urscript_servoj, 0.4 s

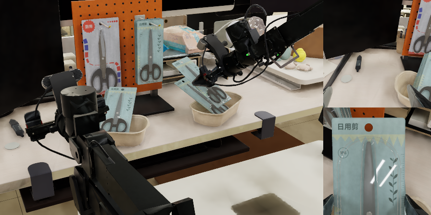R joints 25 77 39 5 2 -2, 361 -142 117, 76 33 -56, 42 -91 3, 79. L joints 2 2 1 -2 1 -5, 246 304 155, 100 -1 -7, 0 -100 9, 89. Camera -582 487 517, 81 -42 -40, -46 -89 0
servoj([0.4333, 1.3526, 0.6880, 0.0814, 0.0283, -0.0320]) # right
rq_move(29) # right
servoj([0.0289, 0.0278, 0.0235, -0.0359, 0.0186, -0.0898]) # left
rq_move(0) # left

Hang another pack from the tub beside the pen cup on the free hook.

servoj([0.7269, 1.3149, 0.6144, 0.2559, 0.4333, 0.1258]) # right
rq_move(60) # right
